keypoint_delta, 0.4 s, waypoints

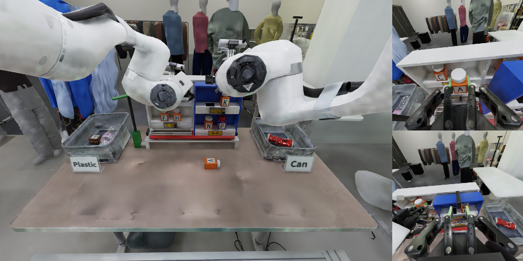R 106 200 640, 4 34 94, 100 0 -4, 38. L -90 295 752, -3 34 94, 100 0 3, 39. Camera 561, 1 55 83, 100 -2 0

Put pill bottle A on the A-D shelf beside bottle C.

R499500500505499500496499500 L500500520461500499539500501
